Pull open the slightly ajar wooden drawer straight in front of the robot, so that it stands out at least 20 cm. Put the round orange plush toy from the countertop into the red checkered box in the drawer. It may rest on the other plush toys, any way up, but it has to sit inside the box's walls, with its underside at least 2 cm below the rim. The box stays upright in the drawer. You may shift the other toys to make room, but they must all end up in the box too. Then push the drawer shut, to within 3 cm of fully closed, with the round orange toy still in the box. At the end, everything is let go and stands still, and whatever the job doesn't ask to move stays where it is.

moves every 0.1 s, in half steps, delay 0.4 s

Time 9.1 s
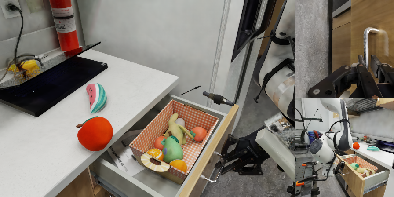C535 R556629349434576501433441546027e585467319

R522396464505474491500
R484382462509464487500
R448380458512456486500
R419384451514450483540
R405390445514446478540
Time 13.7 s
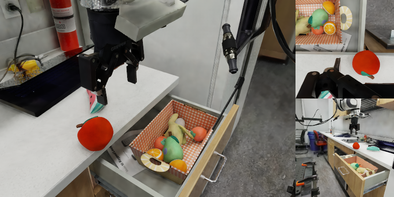C535 R490562342501600500444501417088e591454295

hold
hold
hold
hold
R478524502
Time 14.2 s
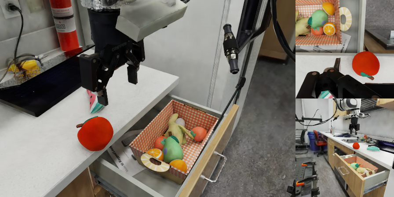C535 R490562341501600500444500417088e590455295

R458548502
R434582507
R412606515
R406622526
R409626537
R423618540
R435606540
R450586532
R461570525
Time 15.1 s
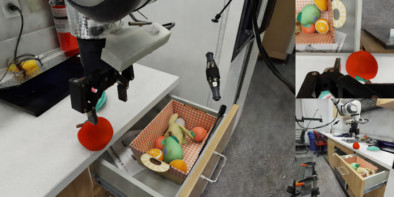C535 R482578341501600500444500417088e581461297

R468546517
R473528512
R475514512
R476510510
R478510511
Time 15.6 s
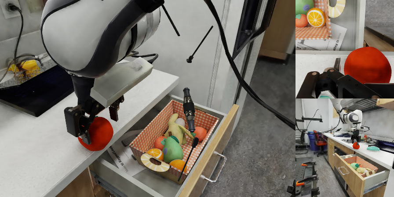C535 R477593344502600500444501417088e572471299

R481512510
R483512511
R486512508
R491508504
R496504500
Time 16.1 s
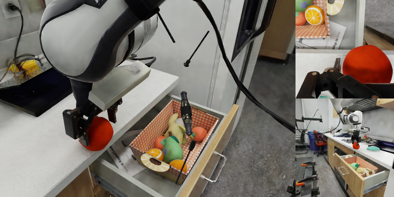C535 R476593345501600500444501417088e571473300

hold
R501496498
R503496499
R504496500
R505496498
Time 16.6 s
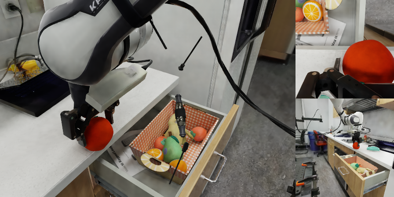C535 R474595346501600500444500417088e570475301

R505498498
R505498498
R505498498
R505498498
R505498498500500500460
R505498498500500500460
R505498498500500500460
R505498498500500500460
R505500498500500500460
R505500498500500500460
